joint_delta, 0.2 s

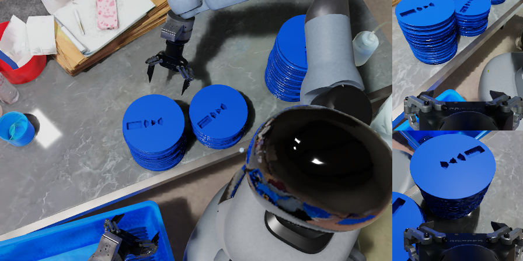R joints -132 -33 68 87 48 10 -51, 435 -242 136, -6 54 -84, 99 12 1, 103. L joints 34 -9 22 -125 -32 23 44, 282 132 156, 4 -62 -79, -100 -6 0, 103. Camera 84 186 1311, 16 -29 -94, -87 -50 0

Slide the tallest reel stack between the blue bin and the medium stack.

R557603476585496448512500
